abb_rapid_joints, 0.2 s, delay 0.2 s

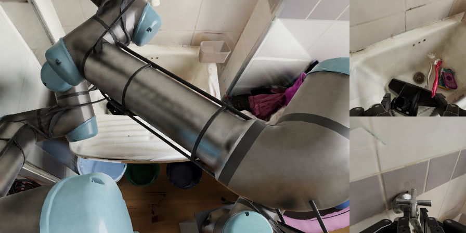R joints -52 -104 -88 -61 37 -110, 707 -110 367, 63 -52 -58, -64 -77 0, 20. L joints -85 -100 -126 -18 69 -143, 561 47 119, 44 -32 -84, -60 -80 0, 71. Camera 83 7 862, 37 -18 -91, -22 -97 10
T_ROB_R: MoveAbsJ [-51.5,-104.2,-88.4,-61.3,37.1,-109.8], vmax, fine, tool0;
T_ROB_R: g_MoveTo 20.4;
T_ROB_L: MoveAbsJ [-85.5,-99.9,-126.4,-17.6,69.0,-143.5], vmax, fine, tool0;
T_ROB_L: g_MoveTo 71.3;

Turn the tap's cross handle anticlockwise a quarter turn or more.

T_ROB_R: MoveAbsJ [-60.3,-96.6,-104.8,-18.8,62.4,-158.8], vmax, fine, tool0;
T_ROB_R: g_MoveTo 17.1;
